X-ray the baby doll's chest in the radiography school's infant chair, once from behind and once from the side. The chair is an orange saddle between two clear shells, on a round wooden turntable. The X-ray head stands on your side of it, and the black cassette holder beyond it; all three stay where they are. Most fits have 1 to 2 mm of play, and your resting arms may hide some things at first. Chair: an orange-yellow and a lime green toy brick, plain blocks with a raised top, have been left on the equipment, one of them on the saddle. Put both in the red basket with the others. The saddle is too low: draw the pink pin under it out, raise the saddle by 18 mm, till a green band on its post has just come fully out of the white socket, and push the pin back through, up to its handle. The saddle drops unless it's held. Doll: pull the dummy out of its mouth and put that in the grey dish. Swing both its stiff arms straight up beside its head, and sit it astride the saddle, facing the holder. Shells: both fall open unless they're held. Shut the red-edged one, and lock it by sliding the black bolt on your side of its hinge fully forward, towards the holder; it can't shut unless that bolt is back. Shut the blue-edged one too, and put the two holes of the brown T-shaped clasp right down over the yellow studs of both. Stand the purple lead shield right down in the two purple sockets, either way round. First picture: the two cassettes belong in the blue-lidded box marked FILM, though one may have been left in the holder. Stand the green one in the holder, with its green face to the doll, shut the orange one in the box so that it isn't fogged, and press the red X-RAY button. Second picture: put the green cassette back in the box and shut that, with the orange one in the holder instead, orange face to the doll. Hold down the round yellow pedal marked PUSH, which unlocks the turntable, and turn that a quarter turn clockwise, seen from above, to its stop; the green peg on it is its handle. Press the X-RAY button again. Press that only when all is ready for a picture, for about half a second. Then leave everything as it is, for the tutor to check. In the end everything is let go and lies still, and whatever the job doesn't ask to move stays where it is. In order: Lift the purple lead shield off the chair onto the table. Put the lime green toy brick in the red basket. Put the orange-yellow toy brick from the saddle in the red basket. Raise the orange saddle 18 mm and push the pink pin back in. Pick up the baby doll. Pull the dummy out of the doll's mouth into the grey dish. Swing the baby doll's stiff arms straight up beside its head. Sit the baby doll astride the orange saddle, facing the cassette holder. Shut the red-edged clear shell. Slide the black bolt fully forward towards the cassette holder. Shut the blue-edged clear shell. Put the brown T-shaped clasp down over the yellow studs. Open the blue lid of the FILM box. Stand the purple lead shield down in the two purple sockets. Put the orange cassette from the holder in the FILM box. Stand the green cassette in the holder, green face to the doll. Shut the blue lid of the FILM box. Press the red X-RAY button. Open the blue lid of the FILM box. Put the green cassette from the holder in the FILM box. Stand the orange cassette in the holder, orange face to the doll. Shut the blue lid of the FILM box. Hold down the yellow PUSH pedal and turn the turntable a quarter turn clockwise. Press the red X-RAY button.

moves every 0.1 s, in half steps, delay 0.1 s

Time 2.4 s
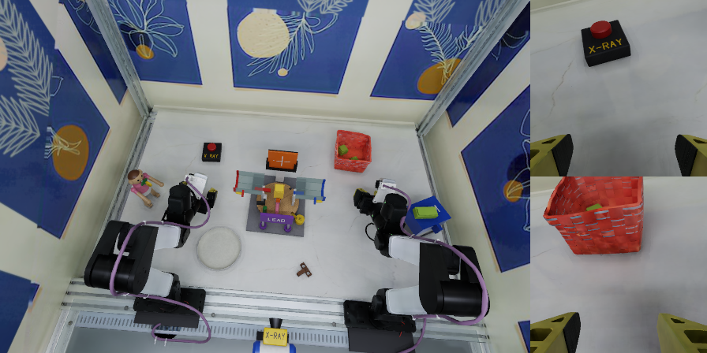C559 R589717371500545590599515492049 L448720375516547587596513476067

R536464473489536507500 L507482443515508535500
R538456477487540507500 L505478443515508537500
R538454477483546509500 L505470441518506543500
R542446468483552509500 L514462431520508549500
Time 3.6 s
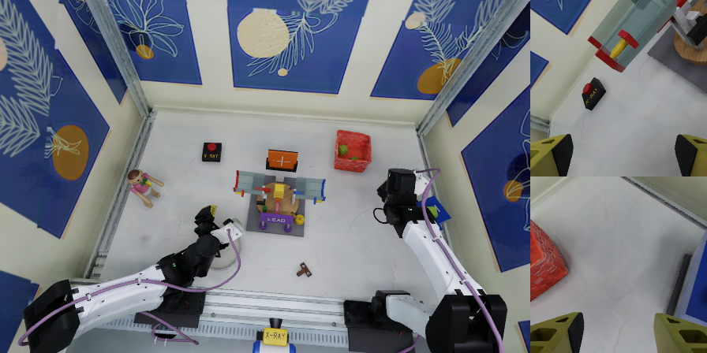C559 R605697360546565561567519429044 L470707342522530593557574463067

R538492455482544503500 L529452488530482526500
R538490453482546501500 L547442488534486517500
R535486461484542501500 L555446487529488512500
R539486461484542501500 L559458487527490514500
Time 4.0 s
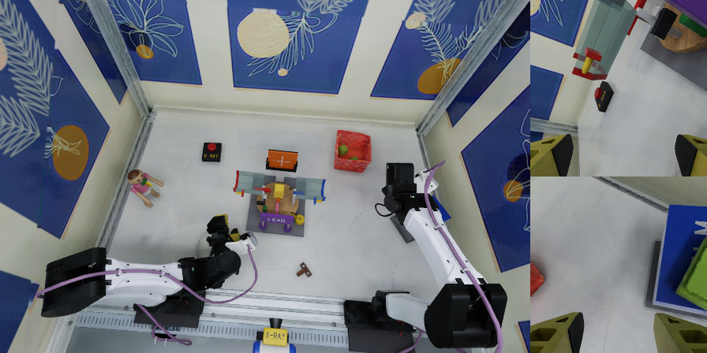C559 R608697357552572546552516416044 L477709337516526595536588470067

R541490457484542499500 L565458489527490512500
R543490456484542499500 L573464488527492512500
R541492457482542499500 L579470489525492514500
R543492456482544499500 L580474493525492514500
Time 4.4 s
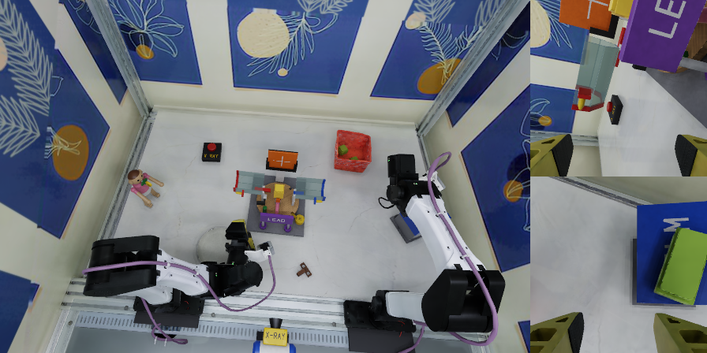C559 R612697354556576533537513408044 L489709335515519597522595478067

R539492461484538499500 L568474494521492510500
R537494465484538497500 L564482499521492512500
R535494467482534497500 L562484499519492512500
R532492471484530497500 L554490500517494511500
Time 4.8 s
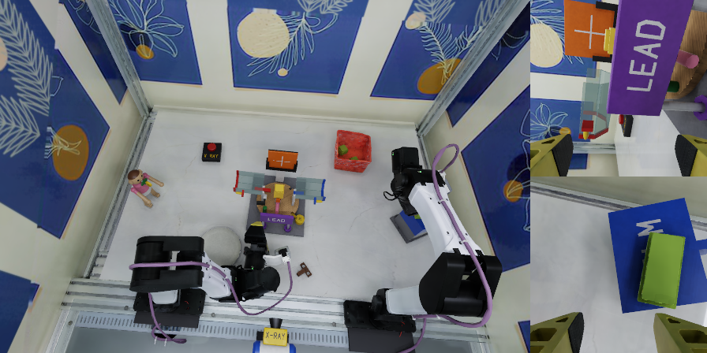C559 R616697353558579520520509402044 L500710334514512598511598487067

R526492470486524495500 L546488500513494507500
R519490468488518495500 L538488503512494505500
R518490470487514493500 L537490505510492503500
R518490474487512493500 L530496504508494505500
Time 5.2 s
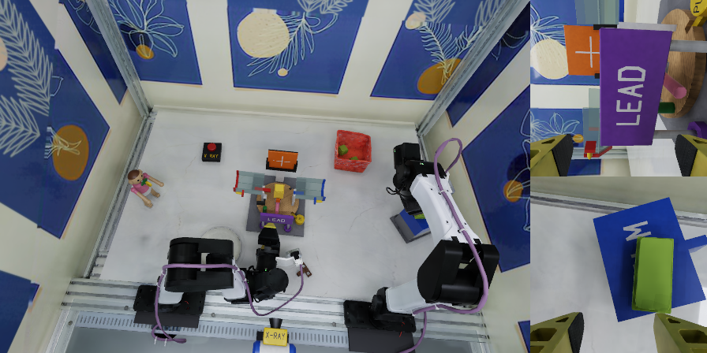C559 R618698352558581512511507401044 L508712335513507599504600492067

R518490476487512493500 L522492504506494503500
R518488476489510493500 L518494505506494502500
R518488476489510493500 L516496505504492502500
R518488474489508493500 L516500505504492504500
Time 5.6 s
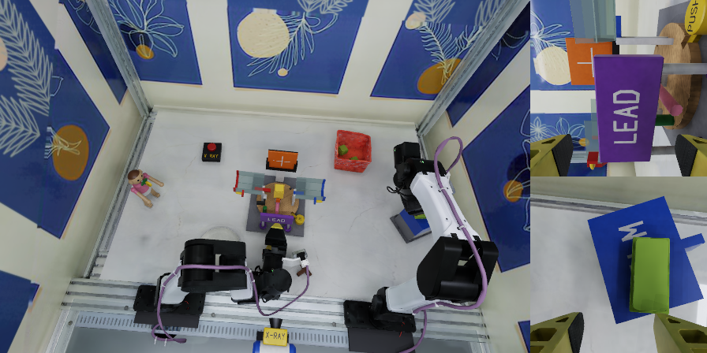C559 R619698352558581510508506401044 L512712335513505599501600495067

R518488476489508493500 L516500505504492504500
R516488477489508493500 L510502503504494504500
R514488479489508493500 L504500504504494502500
R514488479489506493500 L500496502502494500500
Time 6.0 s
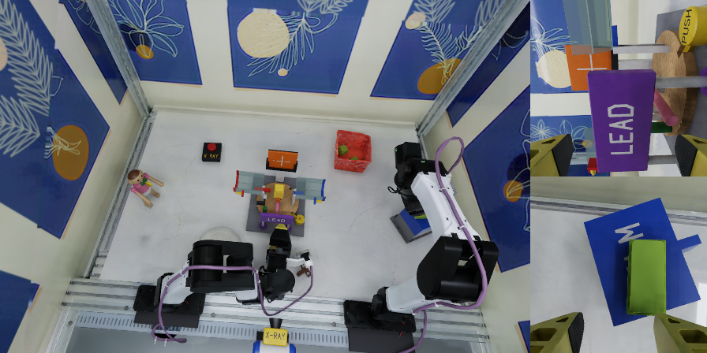C559 R619698351558581508506506400044 L515714335513504599498600496067

R514488479489506493500 L500494502502494498500
R512490479489504493500 L500494502502494498500
R509494483492504495500 L500494502502494498500
R505496490494502497500
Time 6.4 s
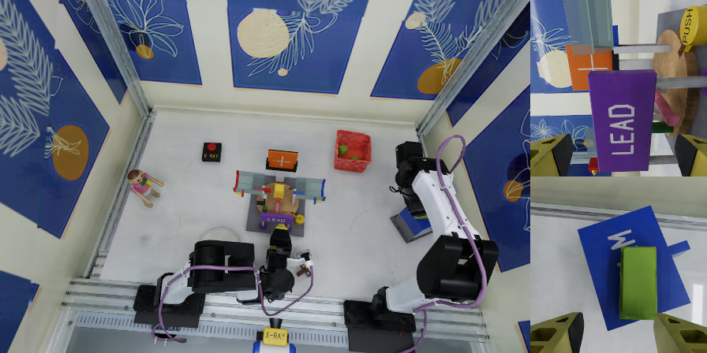C559 R621697349560580505504503400044 L515713335512504599498600497067

R504498496
hold
hold
hold
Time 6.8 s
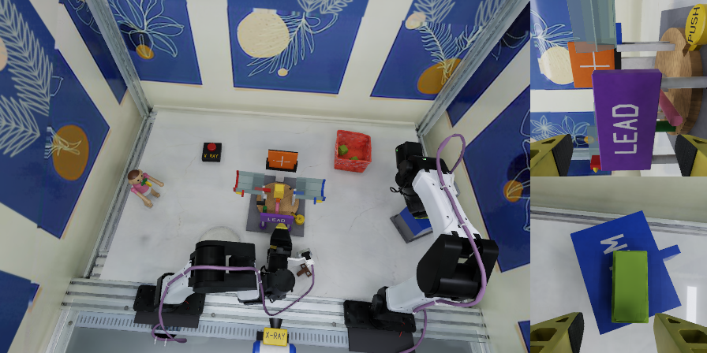C559 R621697348561579503504500400044 L515713335510503599499600497067

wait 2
R508516497502500500500 L503502510
R516528495504500500500 L505502518
R518532495 L505502518
R516532495 L506502522
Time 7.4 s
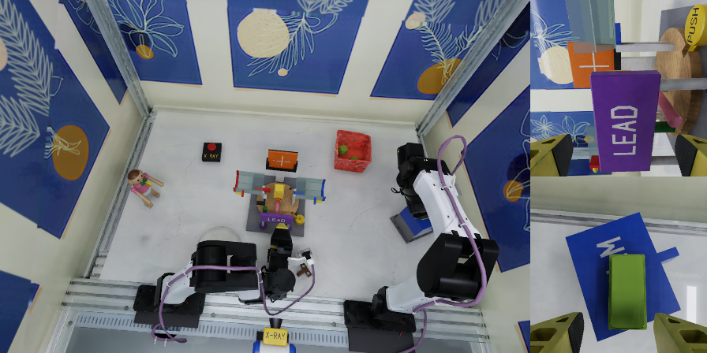C559 R623699347561579501502500400044 L515713336509503600499600497067

R512524501506496502500 L510502521500504498500
R508518503506494502500 L511502517
R506516503506494502500 L513502517500506498500
R504516504506494502500 L513500517500506498500
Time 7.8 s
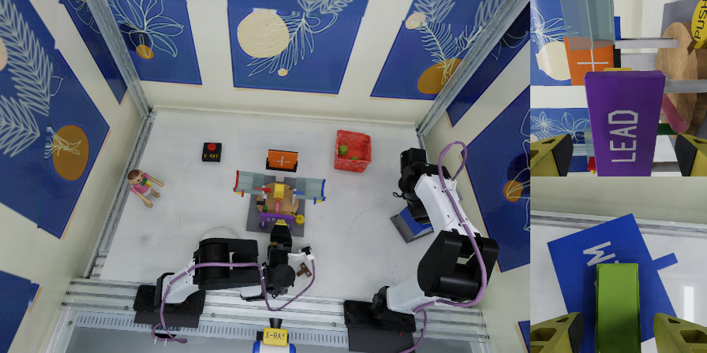C559 R626702346561579499501499400044 L514713339507502600499600498067

R502514502506494502500 L513500515500506498500
R502512502506494502500 L513500513498506500500
R500512504506494502500 L511502513498508500500
R500510504506496502500 L511502511498508500500
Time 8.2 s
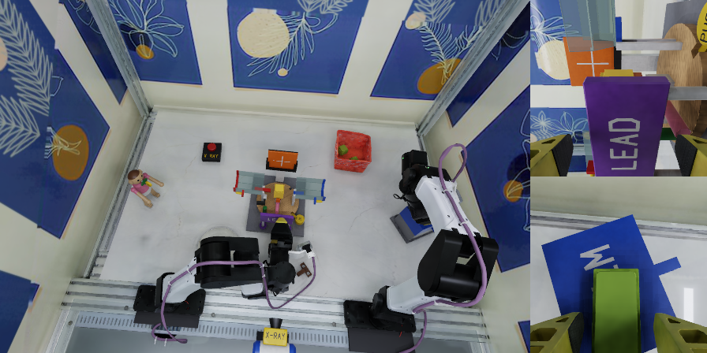C559 R627704346561579499501498400044 L515713340506502600500600498067

R500510504506496502500 L511502511498508500500
R500510504506496502500 L511502507498508500500
R500512502504496502500 L510502505498508500500
R498512502504496504500 L510502505498506500500
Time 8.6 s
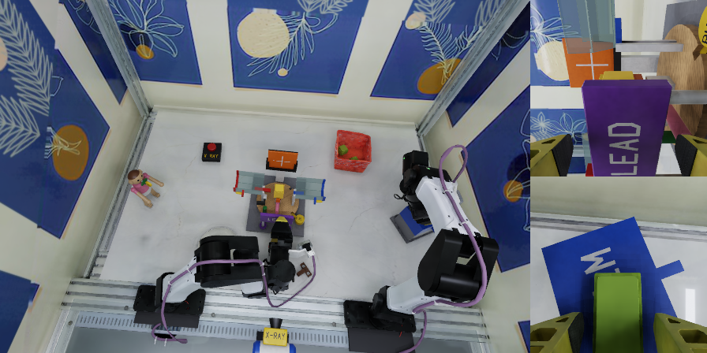C559 R628705346561579500501499400044 L515713341507502600500600498067

R498510502504496504500 L510502505498506500500
R496510502504494504500 L508502503
R494510502504494504500 L506500502
R492510503504494504500 L504498502
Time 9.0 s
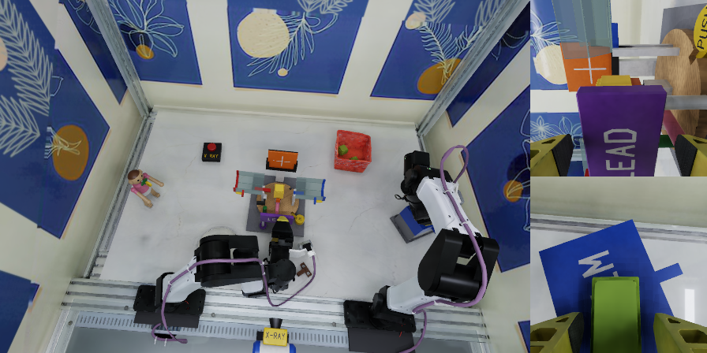C559 R628705346561579500501499400044 L516714342509503600499600497067

R492510503504496504500 L502496500
R492506503504496504500 L500494500
R494500504506496502500 L500492500
R496498504 L500492500
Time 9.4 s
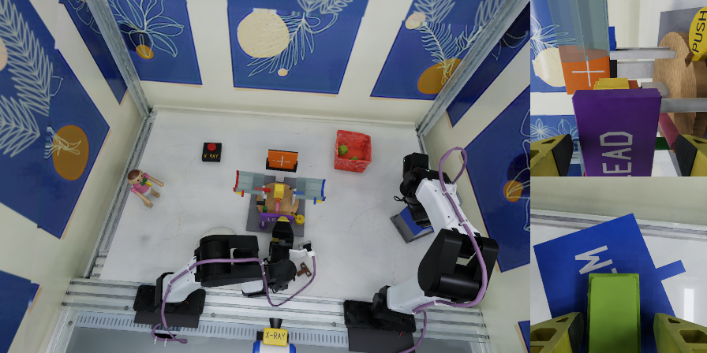C559 R628706346561579500502499400044 L516714342510504599499600496067

R496498504 L500492500
L500492500
L500494500
L500494500
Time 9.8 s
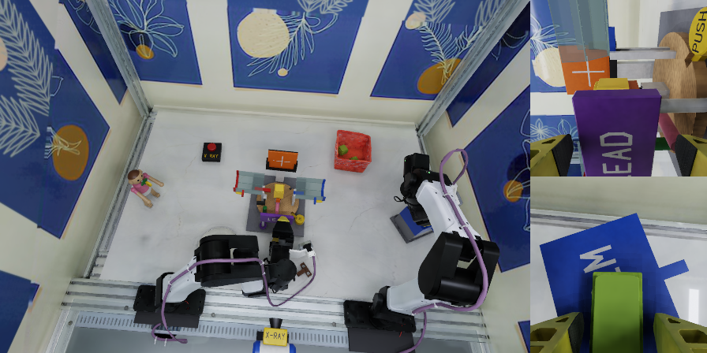C559 R628706346561580503503501400044 L516714342510504599499600496067

L500494500
L500494500
hold
hold
hold
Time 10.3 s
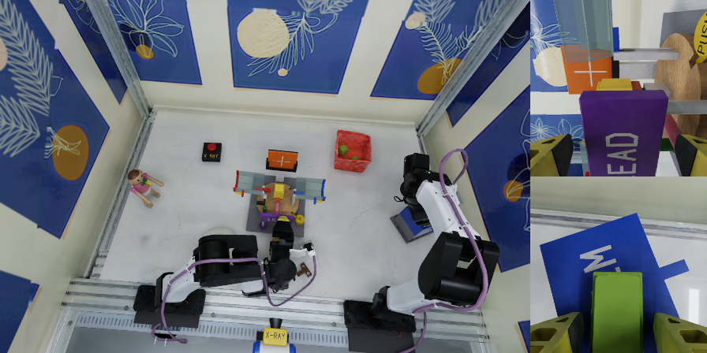C559 R628706346561580503503501400044 L516714342510503599500600497067

hold
L500500500502500500460
L500500500502500500460
L498502500500500500476
L498502500500500500476
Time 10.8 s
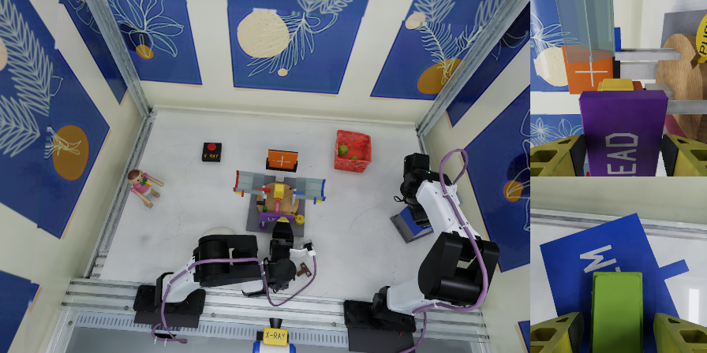C559 R628706346561580503503501400044 L516713342510503599500600497050

L498504500500500500476
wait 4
L498498500
L498492500502500498490
L496490500
L496484500502500496490
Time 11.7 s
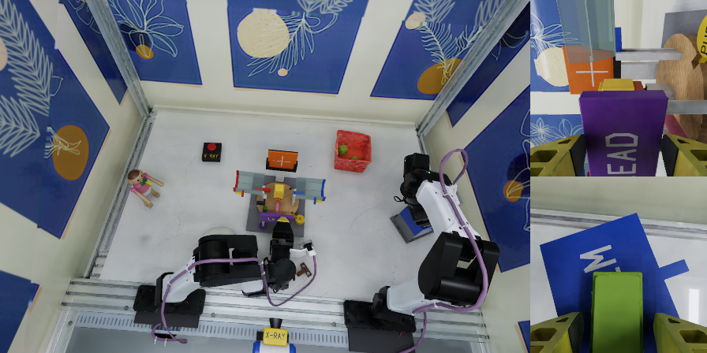C559 R628706346561580503503501400044 L516713342510503599500600497050

L494480500501500492490
L494480500501500492490
L492474501501500490490
L492470499501500490490
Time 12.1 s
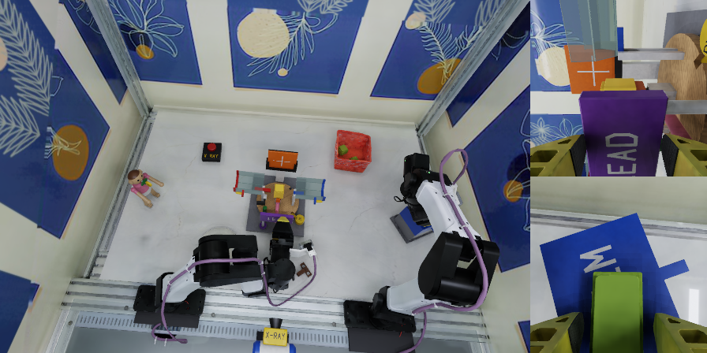C559 R628706346561580503503501400044 L516713342510502599500600497050

L492468499501500490490
L492466499501500490490
L492466501501500490490
L492470501501500492490
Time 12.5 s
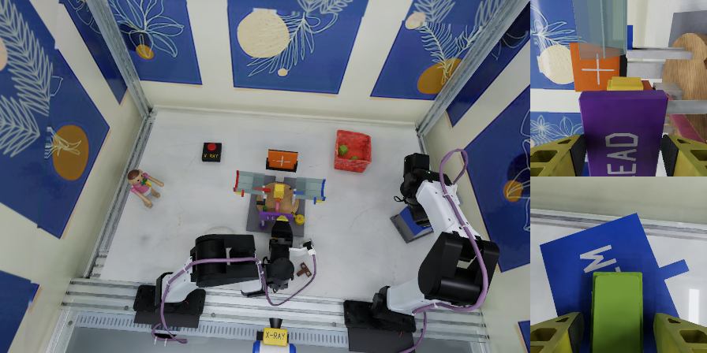C559 R628706346561580503503501400044 L516711342510502600503600498050

L492478499
L492486499
L494490498
L494490498
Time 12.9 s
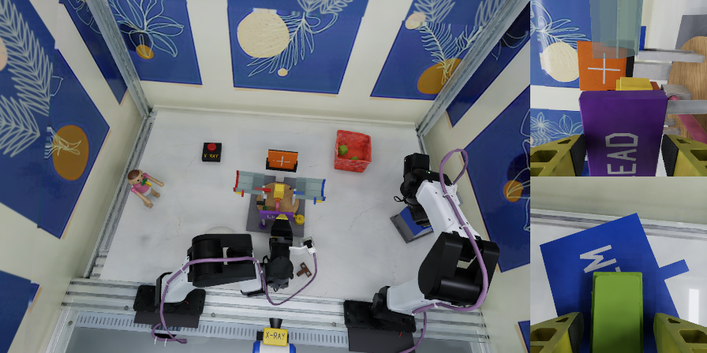C559 R628706346561580503503501400044 L516708342510501600507600498050

L494490498
L494492498
L496496498
hold
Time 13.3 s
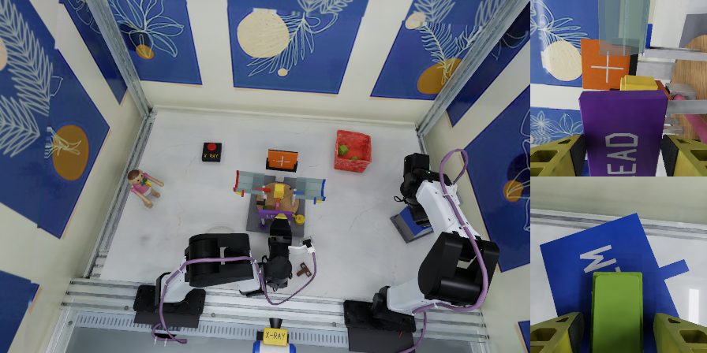C559 R628706346561580503503501400044 L515707342509501600508600499050

hold
hold
hold
R502500500500500500475 L500484480
R502500500500500500475 L499464462
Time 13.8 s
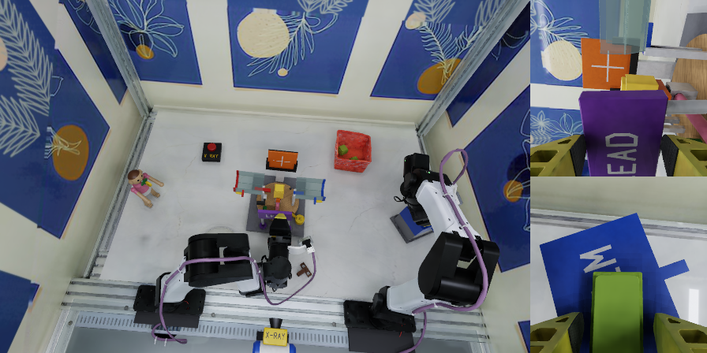C559 R628706346561580503503501400038 L515706342509501600507600499050

R500500500500500500488 L496464456496508494490
R500500500500500500490 L494478454491514489490
R494470500498500500490 L491506467485514487490
R490440501498500500490 L494524476483516487490
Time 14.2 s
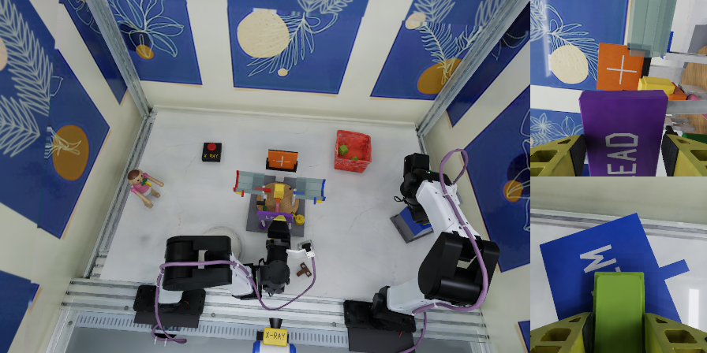C559 R628706346561580503503501400031 L514699336515502599512599496050

R486412503 L500532478481518488490
R486422501 L505532482485514491490
R475450518498486502490 L504530480481516486490
R465476535494474502490 L502528476474516482490
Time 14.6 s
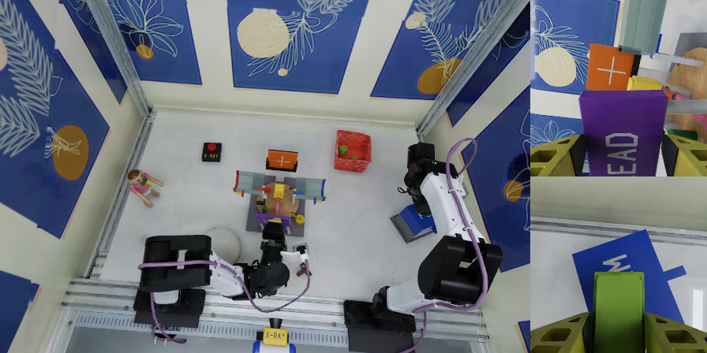C559 R627696349561579505504503400031 L513701335521508597518598488050

R465482541496472502490 L500522478476514482490
R461488559496466504490 L498522478472512482490
R460492574500462504490 L496532478469512485490
R458492578502462506490 L492532481469510487490
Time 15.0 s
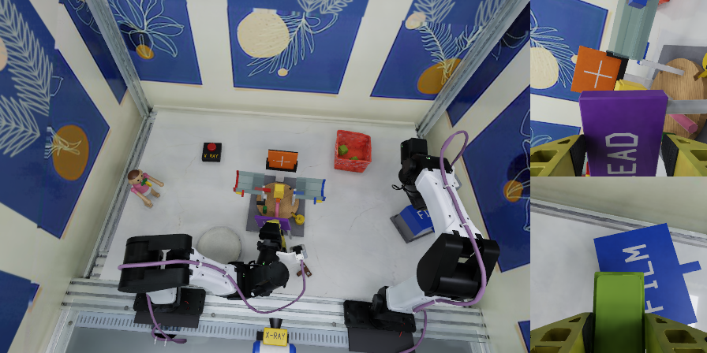C559 R623696353560579509514500401031 L512701333528515595525594478050

R453494586507458507490 L492530479465508485490
R449492592509454507490 L490532479461504485490
R455490584509460507490 L493530483465502487490
R449492590511458507490 L495522482463500485490
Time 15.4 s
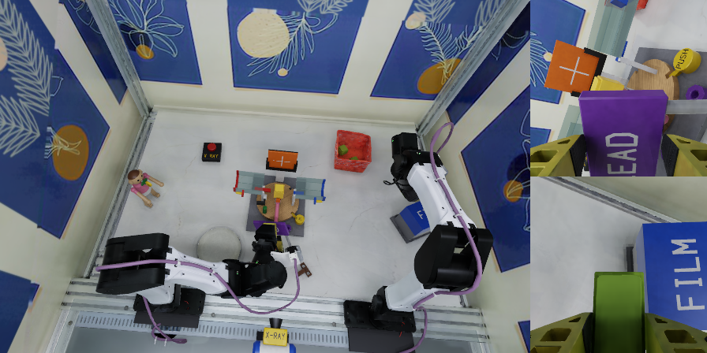C559 R617698362556581516532497405031 L511704330535528589530587461050

R446492595511454507490 L501516482458496481490
R453490584511460507490 L505504486464494483490
R447490591511456507490 L505500488462490481490
R444488597513454507490 L501506490460488483490
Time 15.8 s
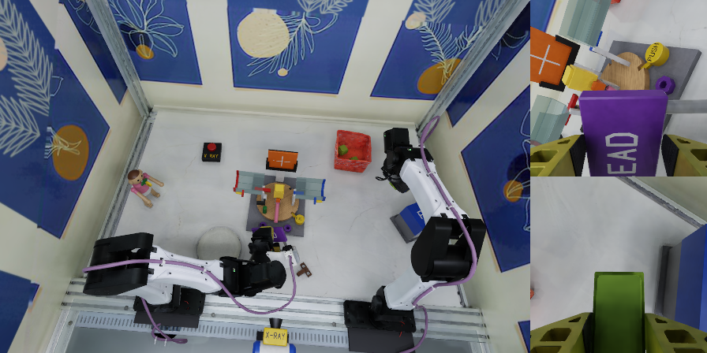C559 R611700372550582526551497414031 L509708327538543582534575444050

R449486586513458507490 L499504492467488485490
R443488591513456509490 L501502492465484485490
R440486595513452509490 L501502490461482485490
R445484589515458509490 L503496494467484485490
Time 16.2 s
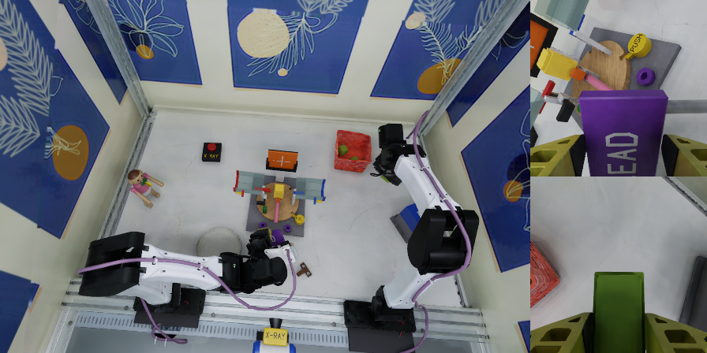C559 R605703381543584534566497425031 L508711325537556574540562433050

R439486593515454509490 L501500492465480487490
R436484598513452509490 L499502490463478487490
R443480591515458509490 L503498494467480489490
R438480595515454509490 L502502494465478489490
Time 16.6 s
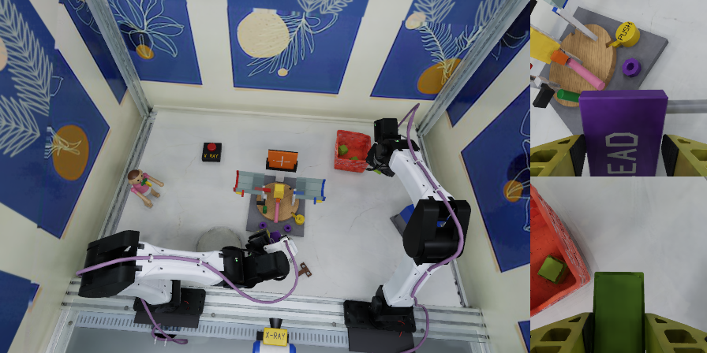C559 R600705391534585541579499438031 L508712323535566566548547426050

R434482596513450509490 L499506492463476491490
R439478591515456509490 L502504494469478492490
R435480594515452511490 L505506494467474495490
R431482594513448511490 L503512492464472497490
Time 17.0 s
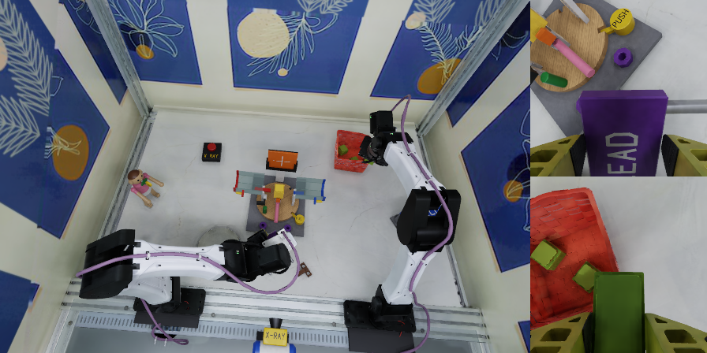C559 R594707401524585547589501454031 L507712322533575557557533425050

R439478587513454511490 L504514496468474499490
R445488585513452509490 L501520492466472501490
R451496582511450509490 L499524490462468503490
R454520576513458509490 L501524490456464504490
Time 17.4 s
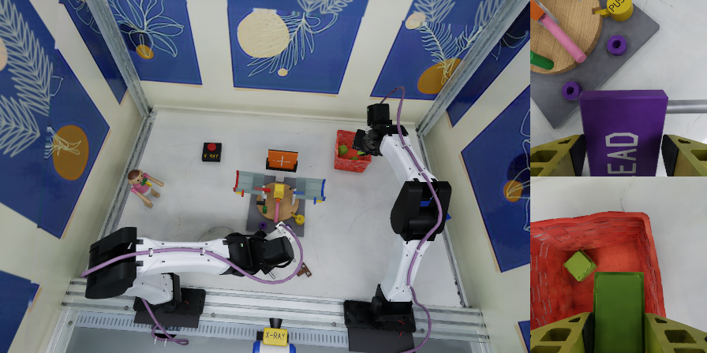C559 R589708412512585551596503471031 L507713321529583548566519427050

R461542561517470509490 L499526490454460504490
R467550535513480509490 L495528488454458506490
R474548524511486507490 L493530485454456508490
R480540524509490507490 L493532483457456510490
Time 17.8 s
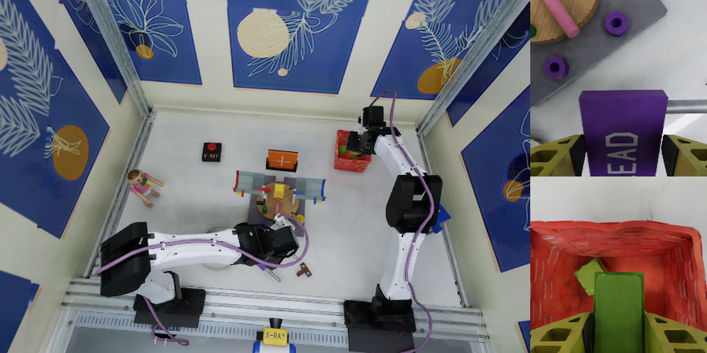C559 R585717417506585552598504482031 L507716320522591534578504438050

R482534524511490507490 L493532483457454512490
R482526524511492507490 L493532483457454514490
R484520521511492509490 L491532483457452514490
R484514523511492509490 L489532485457452516490
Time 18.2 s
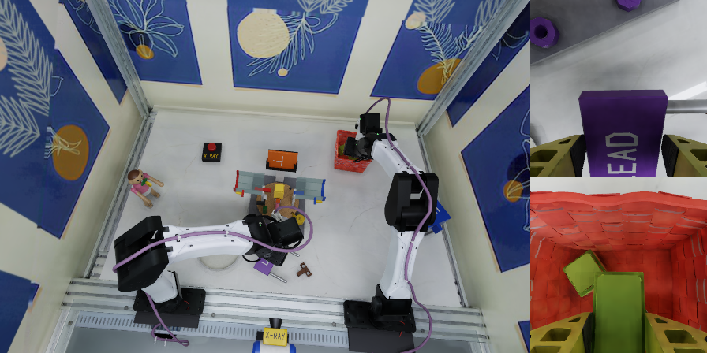C559 R585724416505585552599504483031 L507719319515597520589495455050

R484510523511492509490 L487532487457452518490
R482508522511492507490 L493542491467462517490
R482508520509492507490 L495548490477474514490
R483508517507492507490 L497546488485484511490
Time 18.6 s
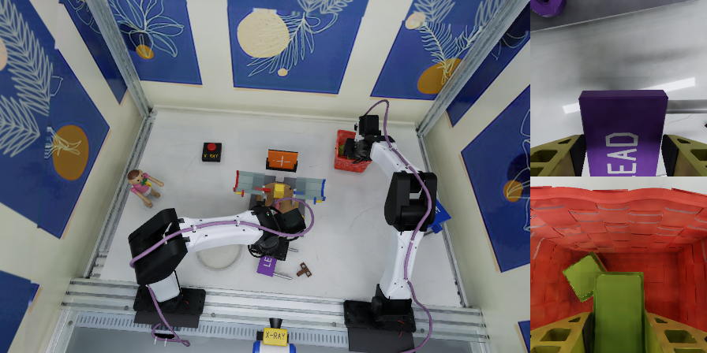C559 R585725417505585553599504484031 L507723319510599508596492473050

R485506515507494507490 L497544492489488509490
R483506513507494507490 L496544494493490509490
R483504513507494507490 L490548495493492511490
R485502513507494507490 L487548493493494513490
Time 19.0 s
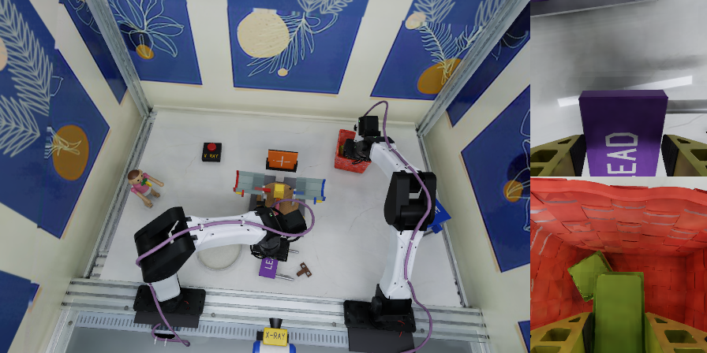C559 R585726418505584554599504484031 L507727318509599504597492478050

R485500515507494507490 L485546493493494513490
R485500515507494507490 L486546495493496511490
R487500513504494506490 L485544493493496511490
R491500509504496506490 L486540495493496511490
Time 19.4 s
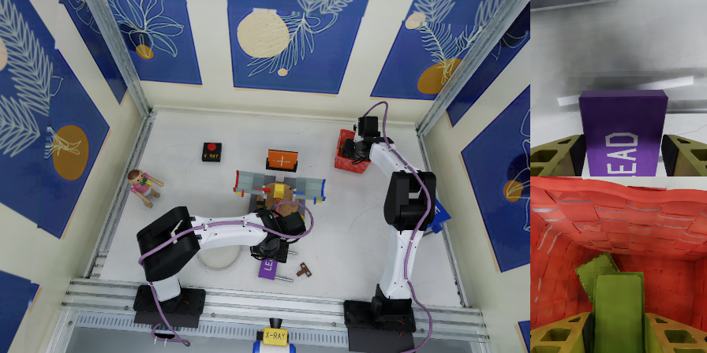C559 R584727418503584555599506485031 L507730318509600504597492479050

R495500506 L488534495495496510490
R496498502 L488530495495496510490
L488528495495496512490
L486528495495496512490
